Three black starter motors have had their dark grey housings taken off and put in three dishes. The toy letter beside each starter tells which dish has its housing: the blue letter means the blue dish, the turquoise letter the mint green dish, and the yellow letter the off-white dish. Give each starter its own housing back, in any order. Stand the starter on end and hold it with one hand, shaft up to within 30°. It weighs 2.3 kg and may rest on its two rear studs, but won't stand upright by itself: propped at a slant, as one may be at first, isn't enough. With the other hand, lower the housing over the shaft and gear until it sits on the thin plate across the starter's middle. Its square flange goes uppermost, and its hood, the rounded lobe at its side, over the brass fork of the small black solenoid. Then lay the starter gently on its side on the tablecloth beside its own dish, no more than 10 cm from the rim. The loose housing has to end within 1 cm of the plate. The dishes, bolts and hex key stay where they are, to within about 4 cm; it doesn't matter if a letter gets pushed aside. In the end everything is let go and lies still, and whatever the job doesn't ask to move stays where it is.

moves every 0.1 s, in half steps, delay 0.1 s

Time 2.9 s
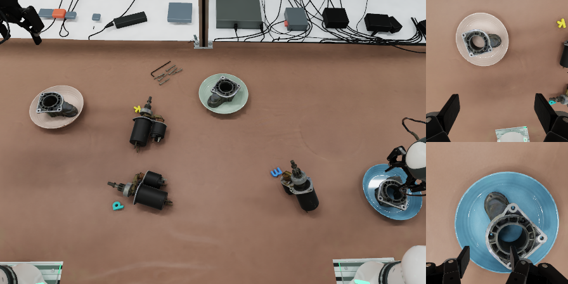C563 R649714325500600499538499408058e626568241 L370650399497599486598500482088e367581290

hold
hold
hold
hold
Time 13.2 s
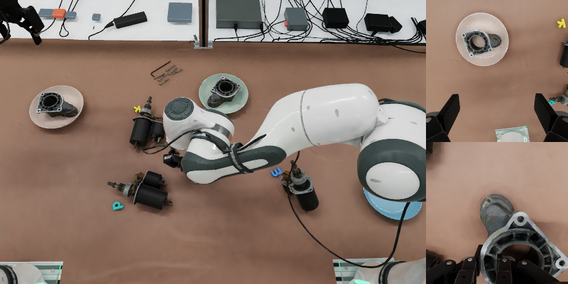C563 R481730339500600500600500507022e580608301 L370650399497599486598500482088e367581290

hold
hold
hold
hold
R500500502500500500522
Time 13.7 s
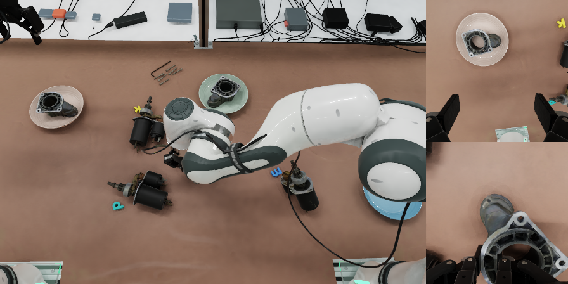C563 R481730339500600500600500507022e581608301 L370650399497599486598500482088e367581290

R498500502500500500522
R498500502500500500522
R498502500500500500513
R500506498
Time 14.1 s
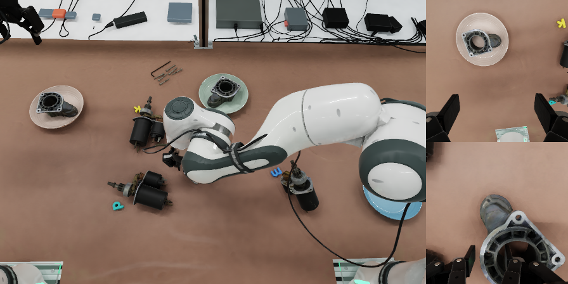C563 R481729339500600500600500507044e581608300 L370650399497599486598500482088e367581290

R500508498
R500510498
R498508498
R498508498
R498508500
R496506500
R496506502
R496504502
R496504502
R494490502 L508502496500502500500
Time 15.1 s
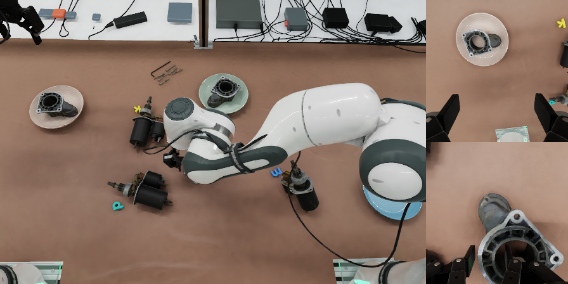C563 R482730339501600500600499507044e581608300 L370650399497599486598500482088e367581290

R494478502 L516504492500506500500
R494442502 L541510479500514498500
R494408502 L561516468502522498500
R502360498496504502532 L592522451504534498500
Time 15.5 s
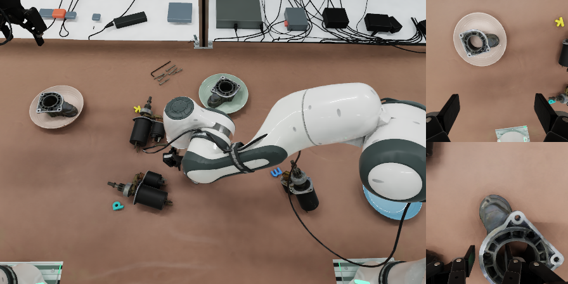C563 R481728339500600500600500507044e581607300 L372651399497599485598500479088e368580289

R512324492492508502532 L612524433504542498500
R522300487486514504531 L631524416506550496500
R530292485482516505517 L639526404506554496500
R539304483480520507500 L643530398508558496500
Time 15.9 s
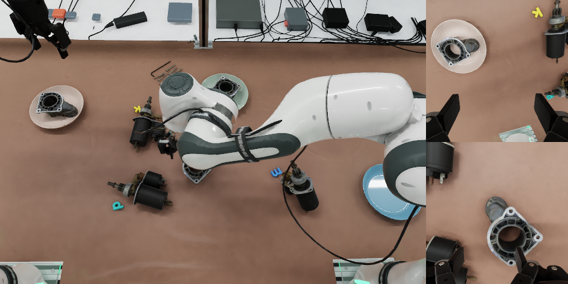C563 R481706340499600498600501500074e586598296 L391656392497599487592497460088e371578284

R545322481478520509500 L643532398508558496500
R563364478474524511500 L641534398508558496500
R581396472470528513500 L641534402508558496500
R615440467463538517500 L639534406508558496500
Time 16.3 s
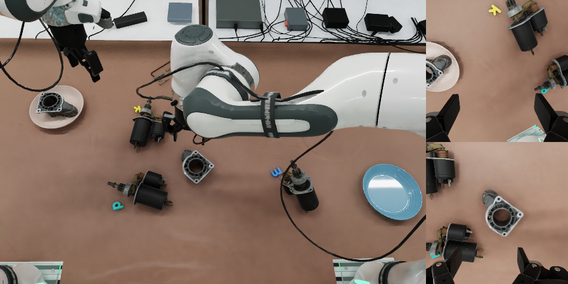C563 R487681340494599489599504486076e595588290 L415662379497599490576496436088e375574276

R643468460459544517500 L641534408508560496500
R675486457457552519500 L641534410508560496500
R689492456457558521500 L641532412508560496500
R697492456459564523500 L637532416508558496500
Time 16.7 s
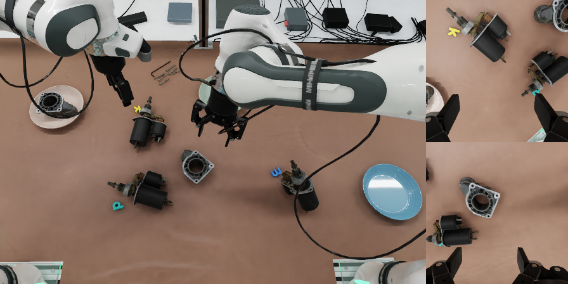C563 R505676336481593469592505460076e607579283 L440668366497600493554496416088e379573271

R699490456461568521500 L636532420508558496500
R699488456461568521500 L624544432508554496500
R693482454459568521500 L616558441508552498500
R687480456459568525500 L593590459506546498500
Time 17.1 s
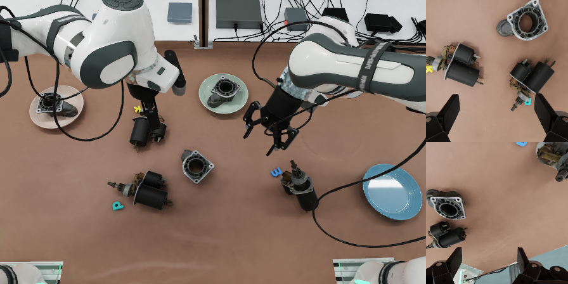C563 R535677332461581457572497430076e617571267 L461673352499600497529497404088e383573270

R679478457459570527500 L579616470506540498500
R669476461461570527500 L557630484504532500500
R661476465463568527500 L542632489504526500500
R643478470467564527500 L526614497502518500500
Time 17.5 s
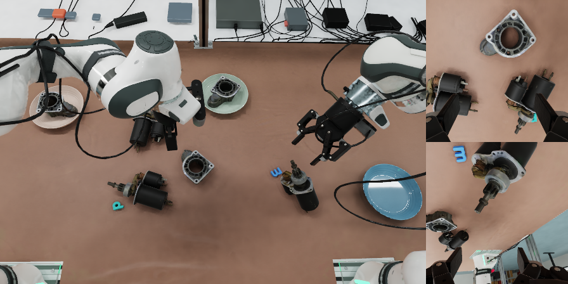C563 R566677327439566456543481412076e622568256 L473688346500600498511498401088e388576275

R627482476471560525500 L514594500504514500500
R599508483475554523500 L506564504504510500500
R580534488477548519500 L502540506504506502500
R556576492481540517500 L500518506504506502500
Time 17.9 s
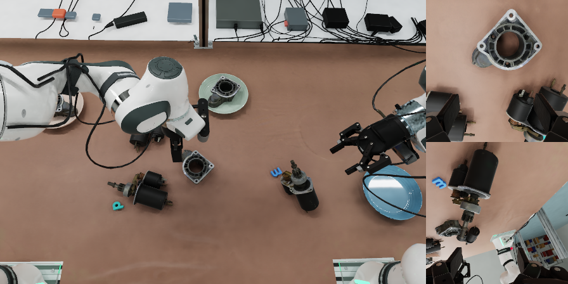C563 R588679322423553466519468407076e626568254 L476703345501600497506497400088e392581281

R542610499483536518500 L498506508506504502500
R530628509488530516500 L500500508506504502500
R524634515490526516500 L500500508506504500500
R502616516494520514500 L500500508506504502500
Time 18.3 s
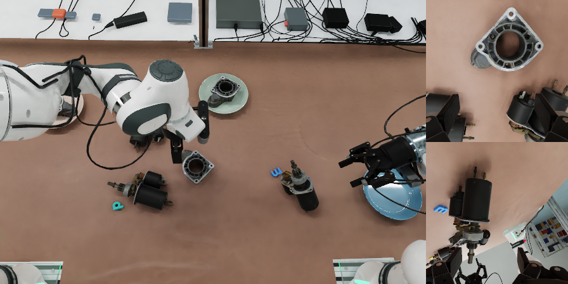C563 R596694318416547474505457410076e632569263 L476705345501600497505497400088e392581282

R482598515498518512500 L500500508506504502500
R457570517502512510500 L498500504
R441548516506508506500
R441528516508504504500
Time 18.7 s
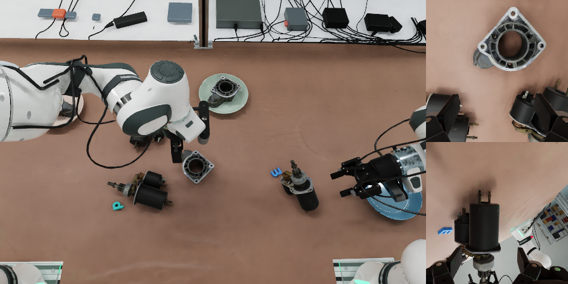C563 R595710317412541477500452412076e638574278 L476705346500600499503499400088e392581282

R448516514510502502500
R466508515512502500500
R480502515512504500500
R488500516510506500500
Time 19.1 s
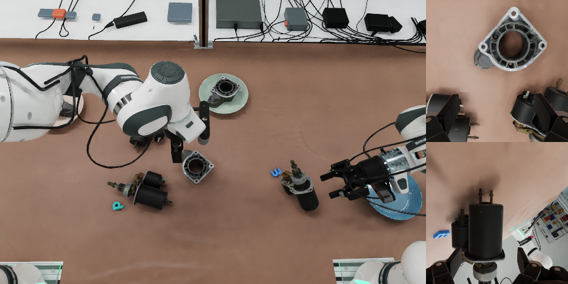C563 R589713317412541476501451413076e637576282 L476705346500600500503500400088e393581282

R490500516510506502500
R490500514510506502500
R490500514510506502500
R492500510508504500500
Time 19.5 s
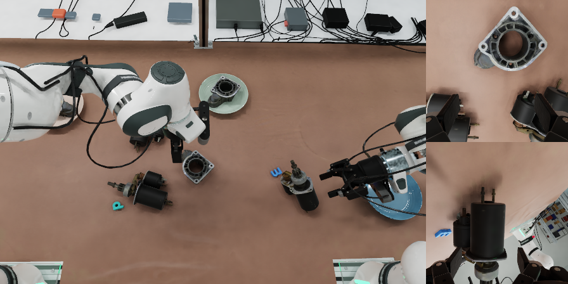C563 R588713318411541478500453412076e637576282 L476705346500600500503500400088e393581282

R494500506
R496498504
R498496502
R500496500
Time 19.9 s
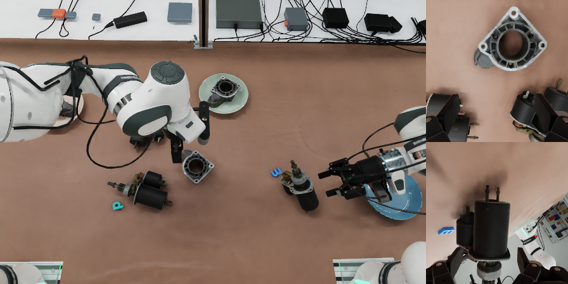C563 R587713318411541480499455411076e637576282 L476705346500600500503500400088e393581282

R502496500
R502496500
R502496500
R502496500
R502496500
R500496500
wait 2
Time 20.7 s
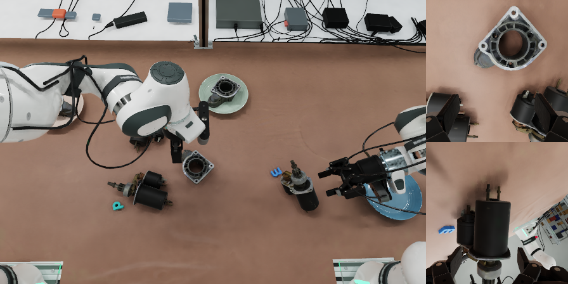C563 R587713319411541480499456410076e637576282 L476705346500600500504500400088e392581281

hold
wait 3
R490502500 L510510496498500500500
R480506499 L516518494496500500500
R460512497 L534538485492502500500
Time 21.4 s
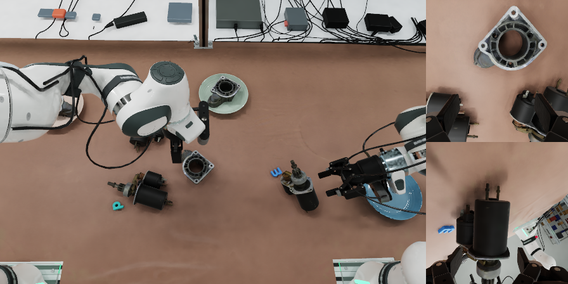C563 R587713319411541481499456410076e636575282 L476705345500600500504500400088e393581281

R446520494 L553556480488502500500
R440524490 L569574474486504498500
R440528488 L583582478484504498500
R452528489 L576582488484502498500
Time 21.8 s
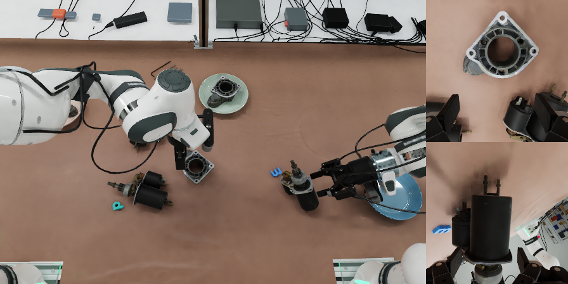C563 R580714318411542481498455411076e634575282 L480710341499600497502497400088e395584283

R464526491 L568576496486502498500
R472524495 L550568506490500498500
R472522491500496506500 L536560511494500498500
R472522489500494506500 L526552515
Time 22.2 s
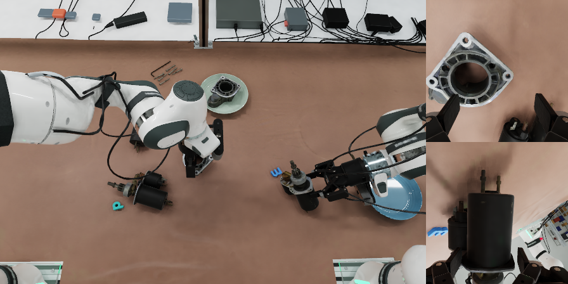C563 R576715318412543482496456410076e632575282 L486719338500600492501492400088e400590289

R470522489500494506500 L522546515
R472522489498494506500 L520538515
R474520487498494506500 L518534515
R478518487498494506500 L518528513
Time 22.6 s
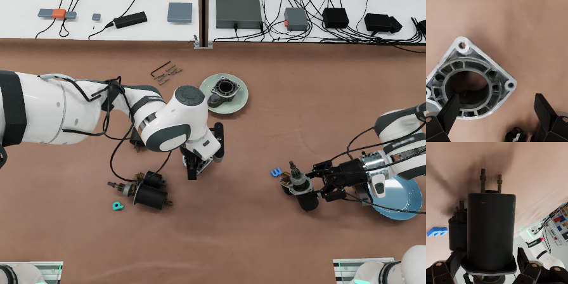C563 R574716318412543483496456410076e632576283 L487724338500600491500491400088e402592291

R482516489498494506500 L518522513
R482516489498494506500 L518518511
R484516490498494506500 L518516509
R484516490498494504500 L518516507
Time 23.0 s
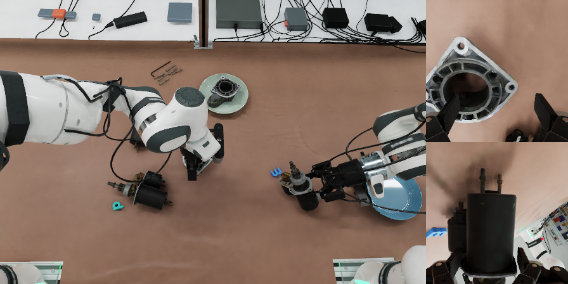C563 R574717317411543482497456410076e632576284 L487725338500600491500491400088e402593292

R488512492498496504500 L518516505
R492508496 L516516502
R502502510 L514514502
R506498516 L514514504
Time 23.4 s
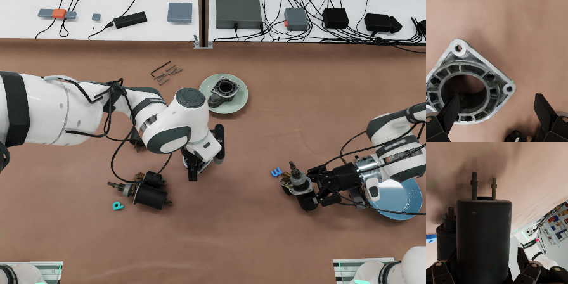C563 R571719314411541479500455411076e632578287 L488725337500600491500491400088e402593291

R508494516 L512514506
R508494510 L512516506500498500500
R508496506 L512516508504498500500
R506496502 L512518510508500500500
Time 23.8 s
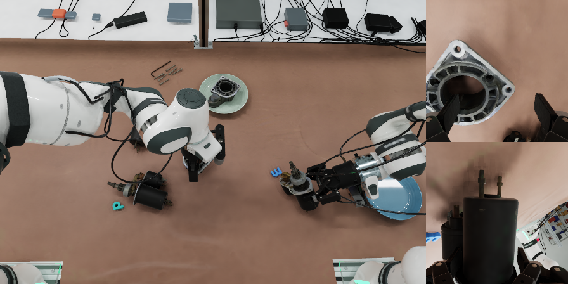C563 R571719316411541479500456410076e632578288 L488725337500600491501491400088e402593291

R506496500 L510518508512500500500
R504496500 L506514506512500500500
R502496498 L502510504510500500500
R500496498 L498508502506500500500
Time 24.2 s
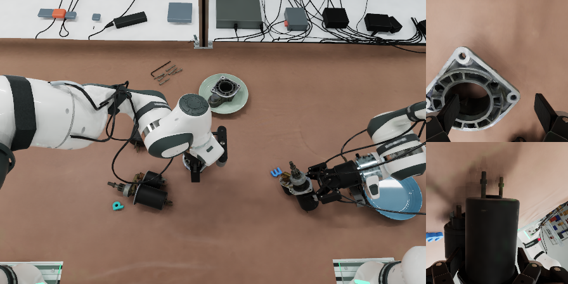C563 R572719317411541480499456410076e632578288 L490727338500600497501497400088e404594291

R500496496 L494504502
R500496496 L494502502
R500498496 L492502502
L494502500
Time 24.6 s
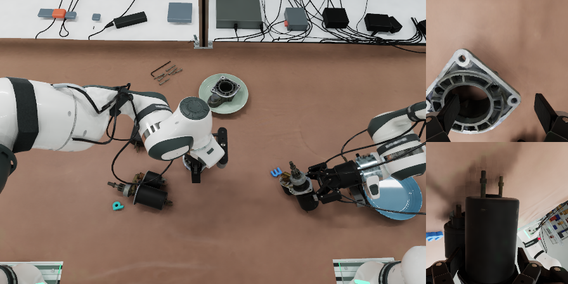C563 R572719317411541480499455410076e632578288 L490727339500600499501499400088e405594290

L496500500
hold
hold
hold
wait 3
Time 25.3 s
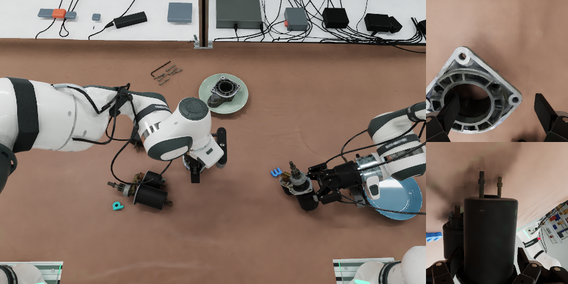C563 R572719316411541480499455411076e632578288 L489728339500600499501499400088e404594290

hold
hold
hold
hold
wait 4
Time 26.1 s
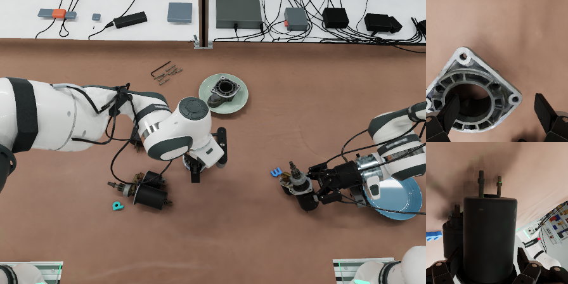C563 R572718316411541480499456410076e632578287 L489727339500600499501499400088e404593290

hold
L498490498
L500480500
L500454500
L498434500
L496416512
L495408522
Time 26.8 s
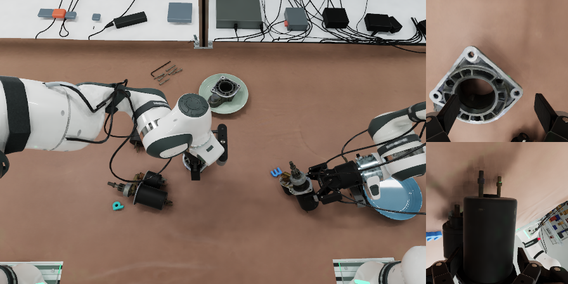C563 R572718316411541480499456410076e632578287 L489722340500600501501501400088e403591288

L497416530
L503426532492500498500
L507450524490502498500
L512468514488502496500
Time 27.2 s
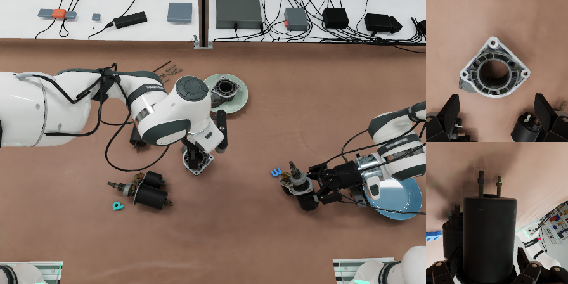C563 R572718316411541480499456410076e632578287 L487709346498600505502505400088e400587285

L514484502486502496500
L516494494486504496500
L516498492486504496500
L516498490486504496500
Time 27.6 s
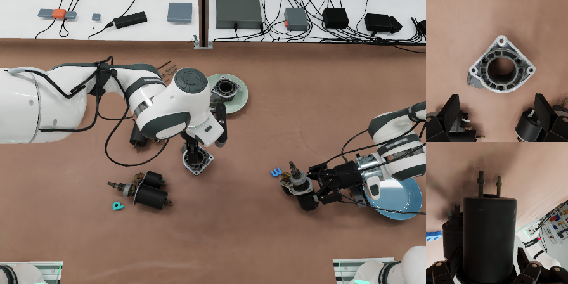C563 R572718316411541480499455410076e632578287 L487706348498600506503506400088e399586285

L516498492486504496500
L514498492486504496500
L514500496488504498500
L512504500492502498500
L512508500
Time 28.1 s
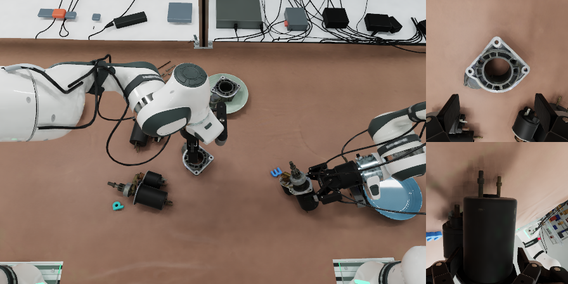C563 R572718316411541480499455411076e632578287 L488705347499600501502501400088e399586285

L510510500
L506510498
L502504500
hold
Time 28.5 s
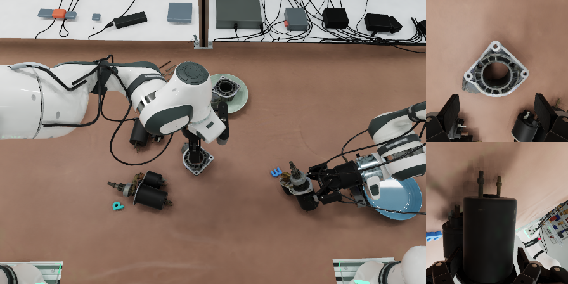C563 R572718316411541480499455411076e632578287 L489707347500600499501499400088e399588287

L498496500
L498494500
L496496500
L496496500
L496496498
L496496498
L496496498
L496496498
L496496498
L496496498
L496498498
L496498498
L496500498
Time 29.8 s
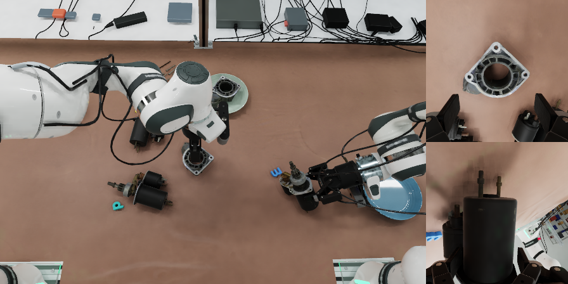C563 R572718316411541480499455411076e632578287 L490706347500600499501499400088e399588287

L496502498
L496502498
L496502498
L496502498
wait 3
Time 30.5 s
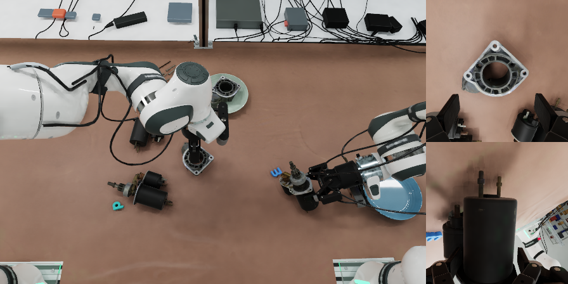C563 R572718316411541480499455411076e632578287 L489706346500600499501499400088e399588287

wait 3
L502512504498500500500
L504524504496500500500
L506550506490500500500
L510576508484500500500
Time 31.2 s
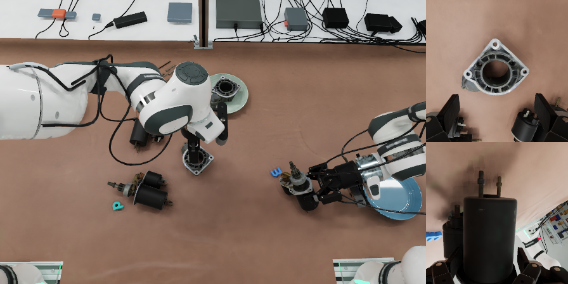C563 R572718316411541480499455411076e632578287 L488707346499600499502499400088e399588287

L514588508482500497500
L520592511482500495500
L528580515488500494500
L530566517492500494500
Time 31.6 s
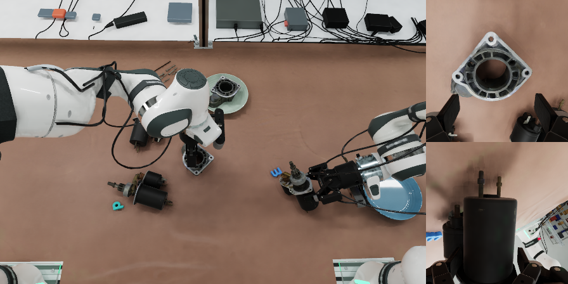C563 R572718316411541480499455411076e632578287 L486717346498600493502493400088e401591290

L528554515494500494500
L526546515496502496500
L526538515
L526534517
